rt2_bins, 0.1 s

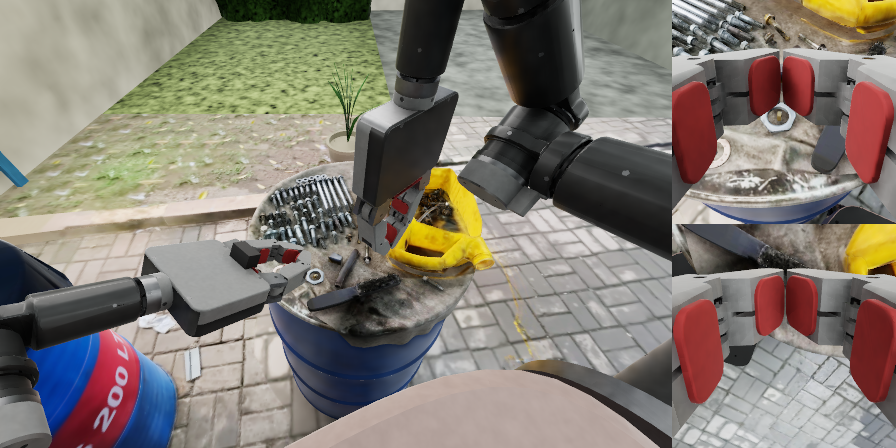R 344 -241 165, 3 1 -100, 31 -95 0, 10. L 419 -111 111, 34 -76 -56, -92 -40 -2, 9. Base. Head -24 47. Camera 72 -33 572, 63 -27 -72, -41 -91 -1

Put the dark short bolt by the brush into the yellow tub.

0 128 128 128 128 128 128 232 127 130 130 128 128 128 235 128 128 128 128 128
